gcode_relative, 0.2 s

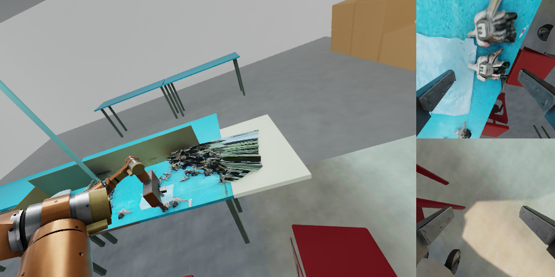R 575 -423 -230, 43 1 -90, 0 -100 -1, 84. L 425 746 43, 0 1 -100, -56 -83 0, 78. Base. Head 43 41. Camera 286 28 698, 52 66 -54, 60 -73 -33

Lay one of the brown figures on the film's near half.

T2 G91 G1 X0.2 Y-0.8 Z-6.1 A-0.1 B-0.3 C-1.4 S76.7
